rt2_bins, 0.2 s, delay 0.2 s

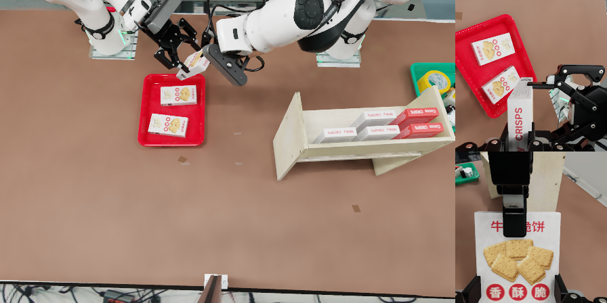R 354 -83 362, 34 69 -64, 90 -44 0, 76. L 370 -40 405, -28 -58 -76, -33 -69 64, 22. Camera 866 21 1045, -32 0 -95, -2 100 1

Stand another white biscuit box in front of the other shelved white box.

0 128 128 128 128 128 128 0 128 128 128 128 128 128 195
